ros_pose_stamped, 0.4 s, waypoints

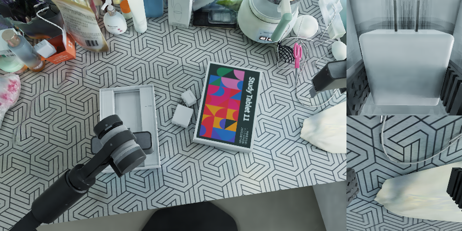R 482 -433 104, 0 -1 -100, -2 -100 1, 80. L 419 143 25, 0 0 -100, -7 -100 0, 49. Camera 248 46 840, 31 -5 -95, -17 -99 0
right_pose: {position: {x: 0.4824, y: -0.4334, z: 0.1043}, orientation: {x: 1.000, y: -0.011, z: -0.001, w: 0.003}}
right_gripper: {position: 0.0800}
left_pose: {position: {x: 0.4188, y: 0.1426, z: 0.0250}, orientation: {x: 0.999, y: -0.037, z: 0.002, w: 0.001}}
left_gripper: {position: 0.0492}

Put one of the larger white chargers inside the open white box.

right_pose: {position: {x: 0.4825, y: -0.4335, z: 0.1043}, orientation: {x: 1.000, y: -0.011, z: -0.001, w: 0.003}}
left_pose: {position: {x: 0.4177, y: 0.1420, z: 0.0215}, orientation: {x: 0.999, y: -0.036, z: 0.002, w: 0.002}}
left_gripper: {position: 0.0642}
